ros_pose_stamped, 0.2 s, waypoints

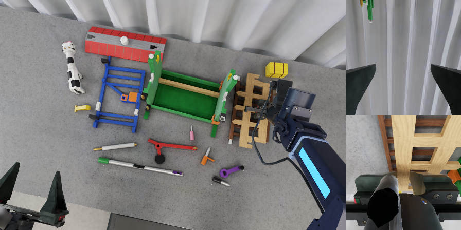R 544 -282 50, 49 3 -87, -1 100 3, 24. L 246 248 290, 100 -2 -9, 2 100 -5, 86. Camera 311 -16 768, 21 3 -98, 18 -98 1
right_pose: {position: {x: 0.5437, y: -0.2823, z: 0.0504}, orientation: {x: 0.001, y: 0.967, z: 0.015, w: 0.255}}
right_gripper: {position: 0.0237}
left_pose: {position: {x: 0.2457, y: 0.2477, z: 0.2898}, orientation: {x: -0.009, y: 0.740, z: -0.025, w: 0.672}}
left_gripper: {position: 0.0856}

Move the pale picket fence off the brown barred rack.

right_pose: {position: {x: 0.5433, y: -0.3261, z: 0.0739}, orientation: {x: -0.001, y: 0.967, z: 0.007, w: 0.256}}
right_gripper: {position: 0.0000}
left_pose: {position: {x: 0.2457, y: 0.2477, z: 0.2897}, orientation: {x: -0.009, y: 0.740, z: -0.025, w: 0.672}}
